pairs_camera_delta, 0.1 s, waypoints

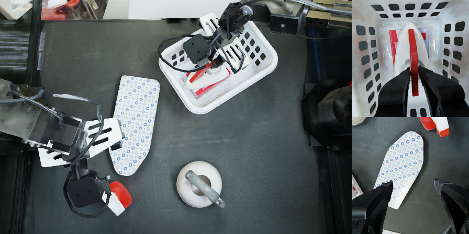R -159 66 576, 12 27 96, -95 33 3, 60. L 94 -142 706, -24 33 92, -54 -83 16, 10. Camera 773, -1 -19 -98

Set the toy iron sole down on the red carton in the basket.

R: position x=+1 y=+37 z=-9 rotation rx=-3.2 ry=-0.4 rz=-5.5 grip=+1 | L: position x=+2 y=+0 z=+6 rotation rx=+0.3 ry=+0.8 rz=+0.0 grip=-10
